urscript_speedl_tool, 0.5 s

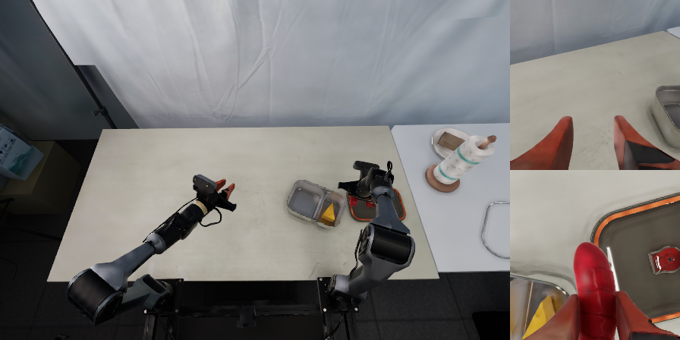R 372 909 426, 4 97 23, 97 1 -23, 26. L -101 801 409, 53 36 76, 84 -11 -53, 31. Camera 1020, -1 86 50, 100 1 0

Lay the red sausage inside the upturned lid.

speedl(in_tool([0.008, 0.053, 0.025, 0.02, -0.05, -0.09]), a=5) # right
rq_move(223) # right
speedl(in_tool([-0.001, 0.000, 0.001, 0.01, 0.00, 0.00]), a=5) # left
rq_move(173) # left
